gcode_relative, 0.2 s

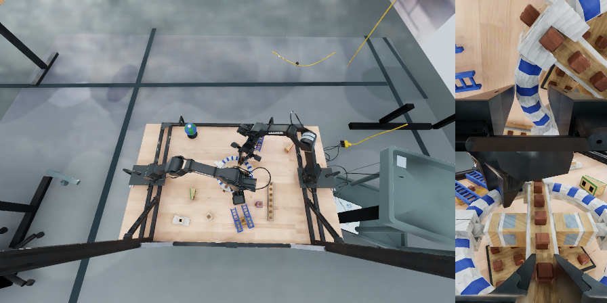R 64 -45 110, -74 45 -50, 52 86 0, 13. L -80 -30 88, 3 -16 -99, 99 16 0, 38. Camera -290 22 1046, 41 1 -91, 2 -100 0

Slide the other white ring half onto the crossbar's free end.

T1 G91 G1 X0.0 Y0.0 Z0.0 A0.0 B0.0 C0.0 S0.0
T2 G91 G1 X-0.3 Y-0.4 Z-0.6 A-0.1 B-0.1 C0.1 S37.5
